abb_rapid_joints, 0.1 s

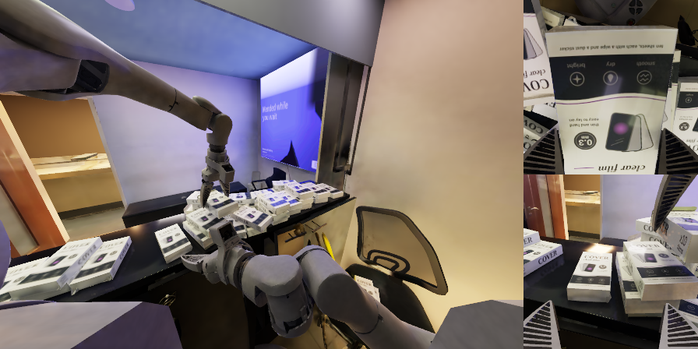R joints -70 -21 -56 -148 58 -60 -53, 140 216 114, 64 67 -37, 73 -69 0, 113. L joints -54 28 145 -89 -26 -6 -68, 344 234 173, 19 19 -96, -71 70 0, 104. Base. Camera -237 24 481, 95 1 -31, 0 -100 -1
T_ROB_R: MoveAbsJ [-69.6,-20.8,-55.6,-148.1,58.0,-60.4,-52.6], vmax, fine, tool0;
T_ROB_R: g_MoveTo 112.9;
T_ROB_L: MoveAbsJ [-54.2,27.5,144.6,-89.1,-26.4,-6.3,-68.2], vmax, fine, tool0;
T_ROB_L: g_MoveTo 104.1;
Set_base [0.0,0.0,0.0];

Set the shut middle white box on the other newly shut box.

T_ROB_R: g_MoveTo 114.0;
T_ROB_L: MoveAbsJ [-50.0,20.6,140.9,-81.9,-29.3,-5.3,-69.9], vmax, fine, tool0;
T_ROB_L: g_MoveTo 100.5;
Set_base [-0.3,0.0,0.0];
